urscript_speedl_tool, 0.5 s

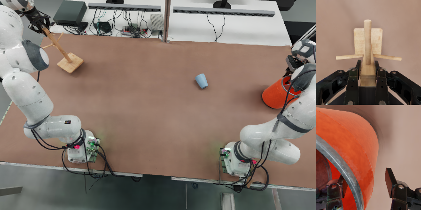R 947 937 614, -2 99 -13, 11 14 98, 53. L -738 744 852, -1 100 -1, 54 1 84, 26. Camera 1097, 1 92 40, 100 -1 0

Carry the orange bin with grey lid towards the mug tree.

speedl(in_tool([0.000, 0.000, 0.004, 0.00, 0.00, 0.00]), a=5) # right
rq_move(215) # right
speedl(in_tool([0.000, 0.000, 0.000, 0.00, 0.00, 0.00]), a=5) # left
rq_move(255) # left
